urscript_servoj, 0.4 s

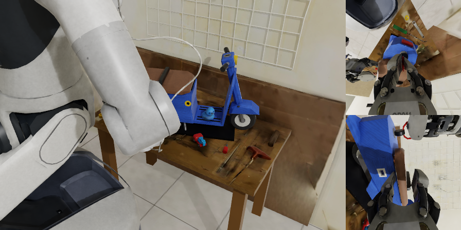R joints -85 -49 22 -85 -150 37 0, 307 -1 182, 57 82 1, 7 -6 100, 44. L joints -16 -79 60 -109 124 -23 16, 291 133 206, -4 0 -100, 46 89 -2, 4. Camera -219 -780 684, 54 64 -55, 76 -65 0
servoj([-1.4889, -0.8523, 0.3757, -1.4800, -2.6098, 0.6383, -0.0075]) # right
rq_move(167) # right
servoj([-0.2717, -1.3842, 1.0432, -1.8982, 2.1564, -0.3956, 0.2839]) # left
rq_move(247) # left

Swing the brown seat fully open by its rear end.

servoj([-1.4882, -0.8139, 0.3826, -1.5545, -2.5207, 0.5946, -0.0389]) # right
rq_move(164) # right
servoj([-0.2731, -1.3842, 1.0442, -1.8982, 2.1577, -0.3931, 0.2854]) # left
rq_move(255) # left
